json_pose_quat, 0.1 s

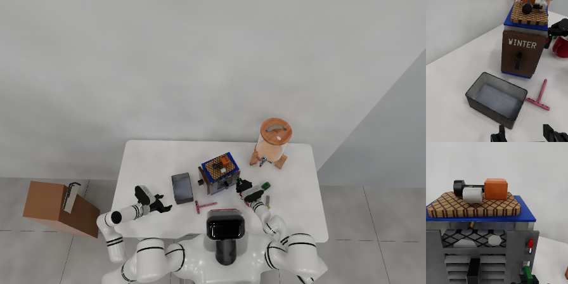R 404 -110 112, 82 32 -47, 36 -93 1, 8. L 285 268 160, 42 -49 -77, -76 -66 0, 62. Camera -93 44 1396, 50 -1 -87, -3 -100 0
{"right": {"position": [0.404, -0.110, 0.112], "rotation": [0.092, -0.843, -0.161, -0.504], "gripper": 0.008}, "left": {"position": [0.285, 0.268, 0.160], "rotation": [0.143, 0.855, -0.390, 0.310], "gripper": 0.062}}

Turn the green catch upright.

{"right": {"gripper": 0.006}, "left": {"position": [0.286, 0.268, 0.160]}}
